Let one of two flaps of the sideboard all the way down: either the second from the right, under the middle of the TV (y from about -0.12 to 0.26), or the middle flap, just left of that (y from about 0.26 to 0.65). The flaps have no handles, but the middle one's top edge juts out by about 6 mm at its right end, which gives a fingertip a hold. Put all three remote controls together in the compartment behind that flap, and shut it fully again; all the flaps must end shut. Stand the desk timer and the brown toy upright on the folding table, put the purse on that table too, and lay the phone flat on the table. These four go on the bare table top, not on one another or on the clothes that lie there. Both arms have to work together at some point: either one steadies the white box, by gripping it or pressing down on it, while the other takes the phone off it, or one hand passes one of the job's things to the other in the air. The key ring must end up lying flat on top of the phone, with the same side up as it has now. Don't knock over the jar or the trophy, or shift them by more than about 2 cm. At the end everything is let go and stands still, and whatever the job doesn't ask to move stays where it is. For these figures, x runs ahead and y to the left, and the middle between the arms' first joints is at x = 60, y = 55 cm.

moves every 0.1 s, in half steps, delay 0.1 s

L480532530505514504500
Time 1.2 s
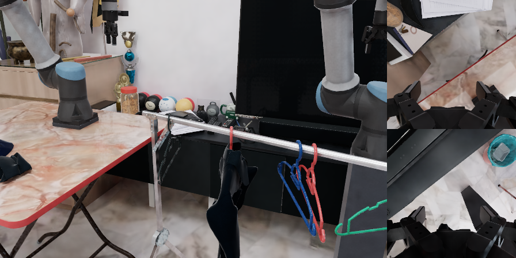C519 R683547596498600498547499412085 L402548702498600499549500413085

L459566559512530506500
L443592581515540511500
L445592580515540511500
L445592580515540511500
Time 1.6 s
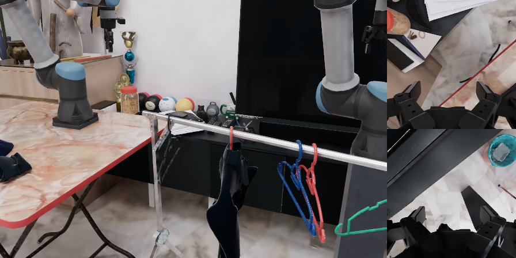C519 R683547596498600498547499412085 L395558713495600507532509406085

L442594580514540509500
L442596580514540509500
L441596578515538511500
L442596577515540511500
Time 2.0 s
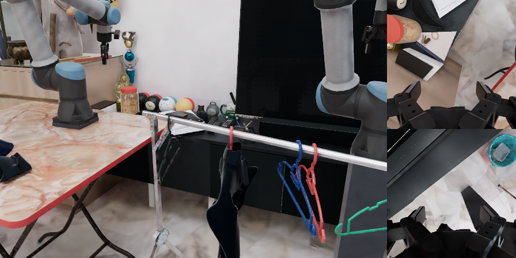C519 R683547596498600498547499412085 L386575728492598519507520402085

L442594577514538512500
L444598576513538511500
L444600573511534509500
L445606567510530507500
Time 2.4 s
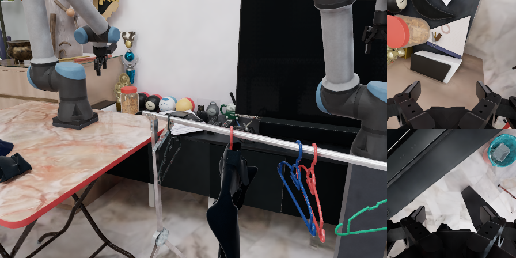C519 R683547596498600498547499412085 L376591743492595531482529406085

L447606563509528509500
L452612557508522507500
L455614553506518505500
L459620545502510503500
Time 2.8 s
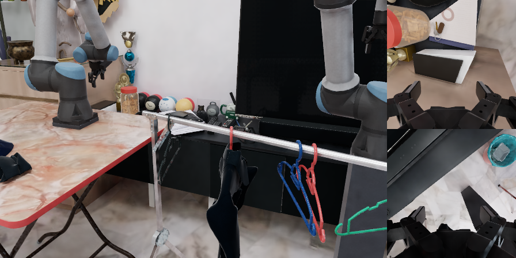C519 R683547596498600498547499412085 L367610755494592538465534413085

L461622541
L466626538
L466626538
L477580522
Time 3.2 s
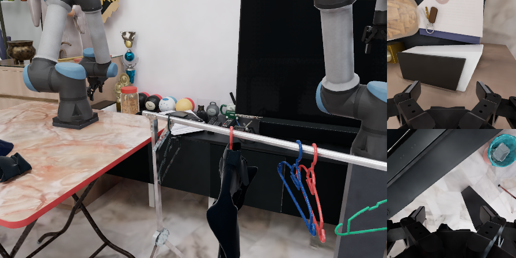C519 R683547596498600498547499412085 L361632763494592539462534414085

L488536507
L499502496
L499504496
L499502496
L499502496
L499502496
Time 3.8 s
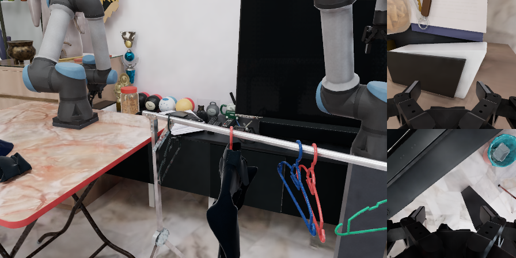C519 R683547596498600498547499412085 L359639766494592539462534414085

hold
hold
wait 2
L491522501
L485544503
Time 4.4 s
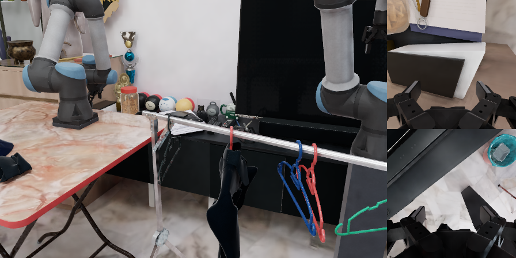C519 R683547596498600498547499412085 L358639765494592539462534414085

L485552503
L492542503
L497530502
L498526504
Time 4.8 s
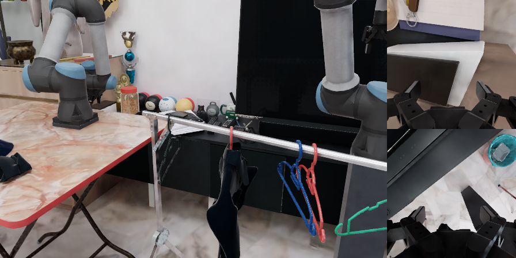C519 R683547596498600498547499412085 L356647765494592539462534414085

L500514503
L500506503
hold
hold
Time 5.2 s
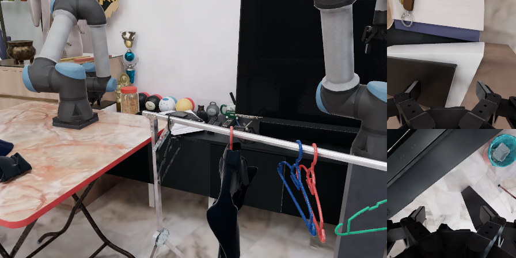C519 R683547596498600498547499412085 L356650766494592539462534414085

L498502501
L498504501
L500504500
L501504502
L500506500
L500506500
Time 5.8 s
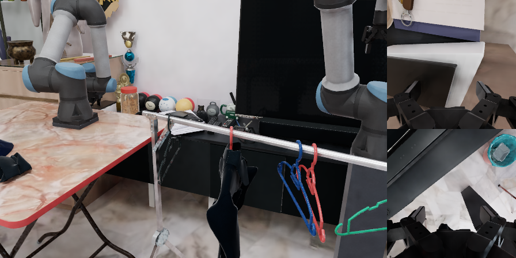C519 R683547596498600498547499412085 L356650766494592539462534414085

L500506500
L500500500
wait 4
L499502498
L499504496
L494504485
L490504475
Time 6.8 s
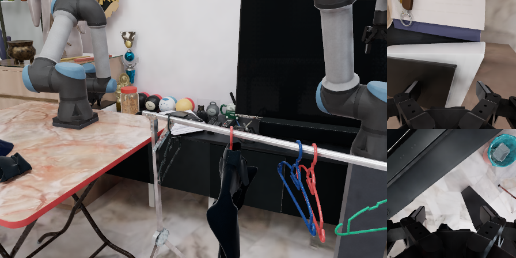C519 R683547596498600498547499412085 L356651766494592539462534414085

L484504465
L482504459
L480504455
L480504455
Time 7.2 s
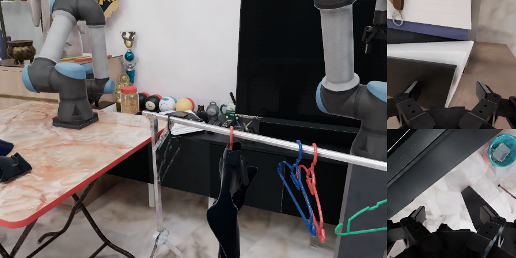C519 R683547596498600498547499412085 L354651760494592540462535414085

L482504459
L484502462
L491502477
L495502489
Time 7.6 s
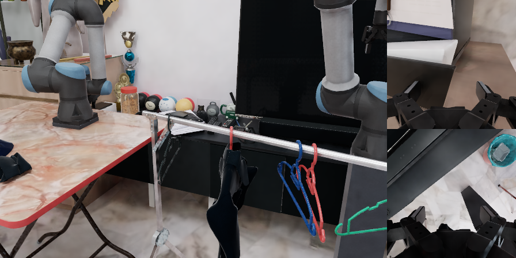C519 R683547596498600498547499412085 L351651754494592539462535414085

L498502497
L498502497
L498502497
L498502497
L498502497
hold
L502494499
L503486500502500499500
L510484510511500495500
L517488520519502491500
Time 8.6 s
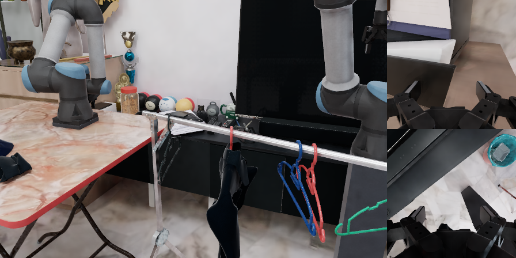C519 R683547596498600498547499412085 L351649753495592540462535415085

L520494525520502490500
L519496523517502493500
L519498523515500494500
L520500525515500494500
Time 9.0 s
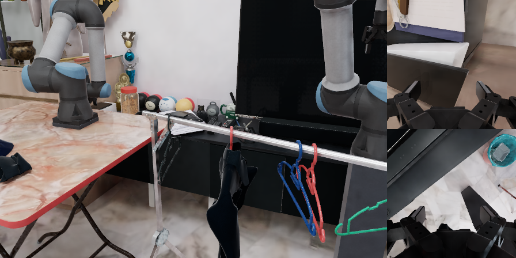C519 R683547596498600498547499412085 L354648757500587550463546419085

L515500517509500496500
L507500510
L504498502
L505498504
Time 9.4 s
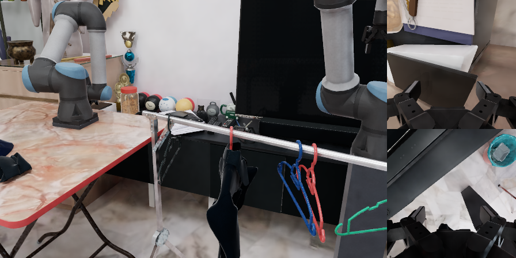C519 R683547596498600498547499412085 L356649760502584554464551422085

L504498502
L502498503
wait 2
L501498502500500500460
L502498503500500500460
L502498503500500500460
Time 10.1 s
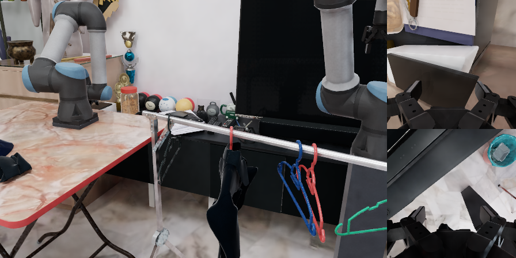C519 R683547596498600498547499412085 L356648760502584554464551422074

L501498504500500500460
L498490497502500499460
L496484488503500498460
L494474482506500495460
